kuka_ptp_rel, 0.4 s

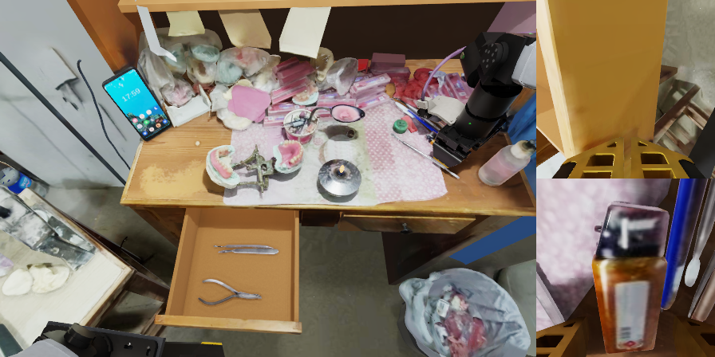R joints 2 132 105 -62 6 -41, 446 -309 173, 3 -10 -99, 69 -72 9, 47. L joints -111 107 36 -39 -36 -31, 31 125 116, 64 5 -76, -76 -4 -64, 0. Camera 56 -1 707, 48 11 -87, 12 -99 -6

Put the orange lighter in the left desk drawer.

R: PTP_REL {A1 -0.07, A2 0.24, A3 0.54, A4 -0.61, A5 -0.47, A6 0.30}
R: GRIP(0.0)
